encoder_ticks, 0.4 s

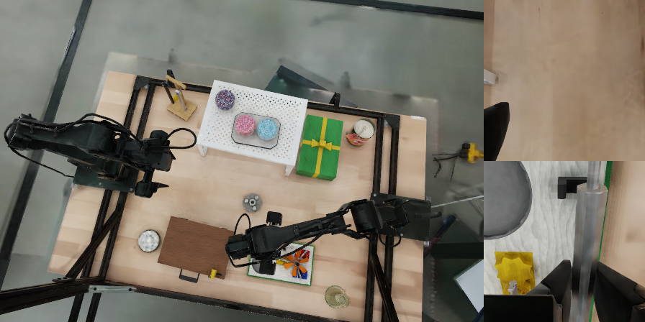R joints 21 130 106 -77 -4 21, -154 -105 61, 0 -22 -98, 100 0 0, 11. L joints 0 54 57 -66 0 1, -7 243 219, -1 -47 -88, -100 3 0, 79. Camera -198 -5 1147, 27 4 -96, 16 -99 0
2292,3524,3252,1169,2004,2291,11,2047,2664,2700,1298,2046,2059,79

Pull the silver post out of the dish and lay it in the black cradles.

2294,3544,3253,1171,2000,2288,0,2044,2664,2700,1298,2045,2057,79
